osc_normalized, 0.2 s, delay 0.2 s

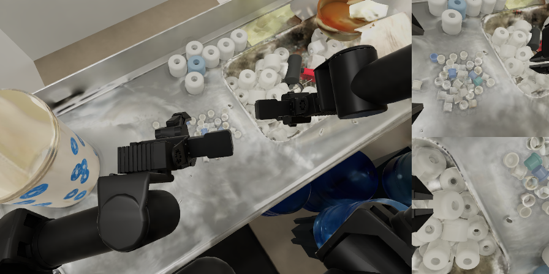R 337 -422 177, 40 -1 -92, 83 -42 37, 11. L 366 -147 285, 28 -46 -85, -84 32 -44, 79. Camera 170 -73 880, 28 -17 -94, -52 -85 0

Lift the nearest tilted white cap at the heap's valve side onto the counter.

[0.000, 0.000, 0.000, 0.000, 0.000, 0.000, 0.80, -0.119, -0.001, -0.081, -0.159, 0.149, 0.066, -0.50]
